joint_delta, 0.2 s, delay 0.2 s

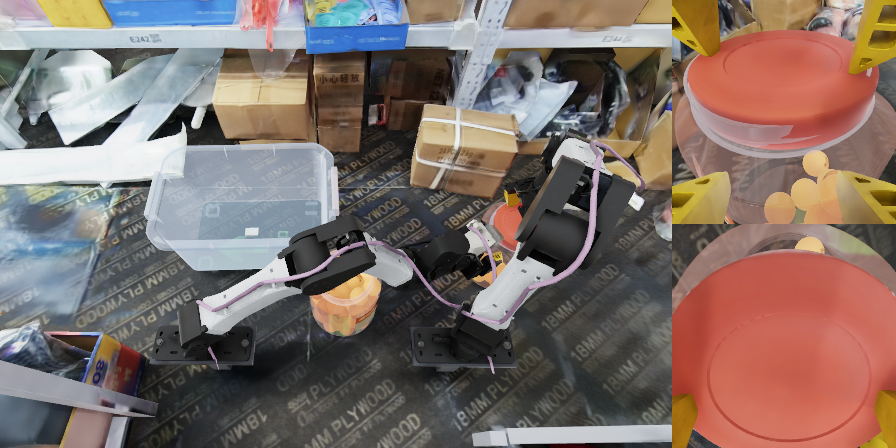R joints -30 101 70 -58 0 50, 269 -427 228, 0 -1 -100, -99 -17 0, 93. L joints -72 151 96 40 -9 -2, 231 -360 186, 44 -86 -25, -89 -45 -1, 55. Camera -197 -12 1011, 50 1 -86, 1 -100 0

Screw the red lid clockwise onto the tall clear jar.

R496514490491497796501 L500502495491500500501
